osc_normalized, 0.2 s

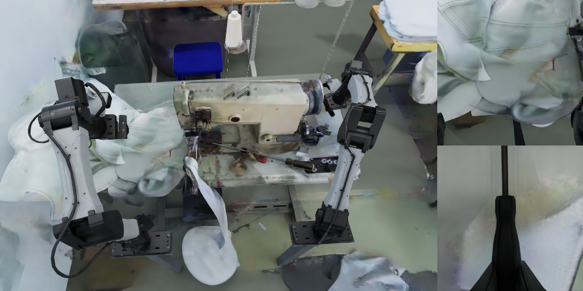R 504 -463 48, 23 7 -97, 19 -98 -3, 17. L 274 351 307, 46 -2 -89, -2 -100 1, 98. Camera -191 34 963, 51 -1 -86, -6 -100 -2

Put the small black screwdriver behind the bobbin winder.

[0.061, 0.033, -0.028, -0.016, -0.018, -0.083, 1.00, 0.000, 0.000, 0.000, 0.000, 0.000, 0.000, -1.00]
